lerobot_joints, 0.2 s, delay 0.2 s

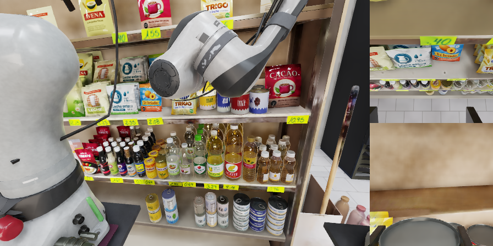R joints -18 45 83 -145 -126 70 136, 452 36 158, 98 -16 -12, -16 -99 -1, 74. L joints 4 -64 5 -147 1 110 7, 325 361 388, 46 -1 -89, 0 -100 1, 88. Camera -195 -13 242, 90 21 -38, 18 -98 -10
{"right_j1.pos": -18.5, "right_j2.pos": 44.9, "right_j3.pos": 82.6, "right_j4.pos": -144.9, "right_j5.pos": -126.3, "right_j6.pos": 69.9, "right_j7.pos": 136.3, "right_grip.pos": 84, "left_j1.pos": 4.2, "left_j2.pos": -63.8, "left_j3.pos": 5.0, "left_j4.pos": -146.9, "left_j5.pos": 0.8, "left_j6.pos": 110.1, "left_j7.pos": 6.6, "left_grip.pos": 100}

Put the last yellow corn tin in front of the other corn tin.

{"right_j1.pos": -11.1, "right_j2.pos": 46.5, "right_j3.pos": 71.4, "right_j4.pos": -144.7, "right_j5.pos": -132.4, "right_j6.pos": 69.4, "right_j7.pos": 141.3, "right_grip.pos": 38, "left_j1.pos": 4.2, "left_j2.pos": -63.8, "left_j3.pos": 5.0, "left_j4.pos": -146.9, "left_j5.pos": 0.8, "left_j6.pos": 110.1, "left_j7.pos": 6.6, "left_grip.pos": 100}
